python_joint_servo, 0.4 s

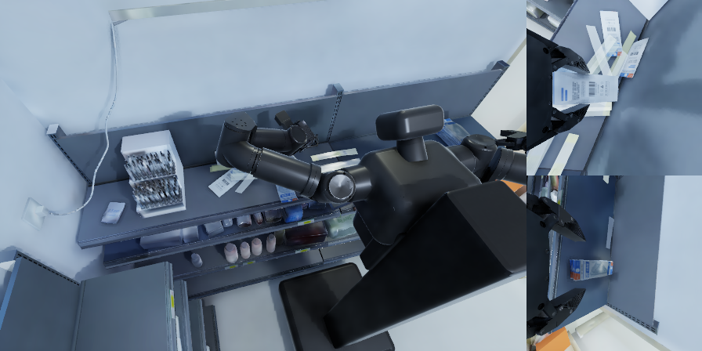R joints 99 -45 -73 -101 -72 -3 33, 249 -681 171, 83 0 -56, 5 -100 7, 103. L joints 51 120 37 -143 151 -22 70, 400 239 113, 40 17 -90, 41 -91 1, 75. Camera -367 512 1027, 59 -14 -80, -23 -97 0
right.servo_j([1.721, -0.782, -1.280, -1.760, -1.264, -0.057, 0.583])
right.gripper.move(0.103)
left.servo_j([0.898, 2.095, 0.653, -2.496, 2.636, -0.384, 1.222])
left.gripper.move(0.075)

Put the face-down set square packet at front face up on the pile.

left.servo_j([0.992, 2.044, 0.727, -2.527, 2.562, -0.353, 1.074])
left.gripper.move(0.062)
